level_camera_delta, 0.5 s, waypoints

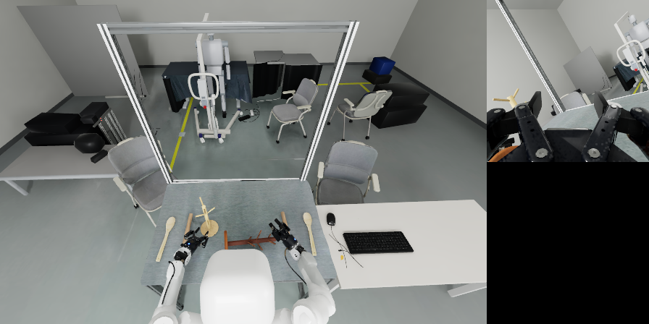R 171 1074 568, -62 -25 74, 58 50 65, 68. L -254 1159 555, 37 33 87, -92 -3 40, 61. Camera 1278, 0 71 71, 100 0 0

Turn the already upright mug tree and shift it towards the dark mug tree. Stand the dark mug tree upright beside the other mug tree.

R430500450445494529499 L498532540477522509499
